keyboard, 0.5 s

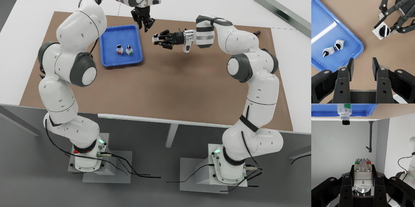R 20 953 866, -99 -1 -16, 16 0 -99, 32. L -52 845 853, 0 100 0, 82 0 -58, 36. Camera 1114, 2 90 43, 100 -2 0

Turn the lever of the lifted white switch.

R> a1 x32 L> d39 f5 w4 e1
